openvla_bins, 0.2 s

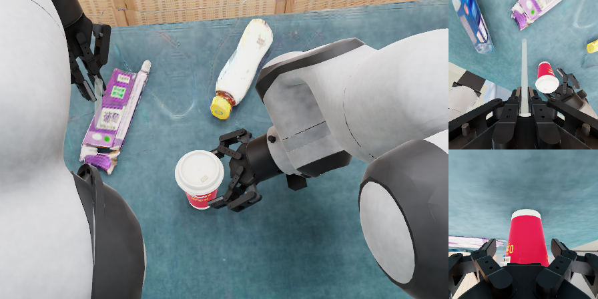R -26 59 918, -79 37 50, 11 88 -47, 85. L -202 -95 750, 27 76 59, 74 -55 38, 10. Camera 897, 0 -47 -88

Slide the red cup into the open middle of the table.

151 122 124 128 128 128 255 143 131 123 124 133 127 0
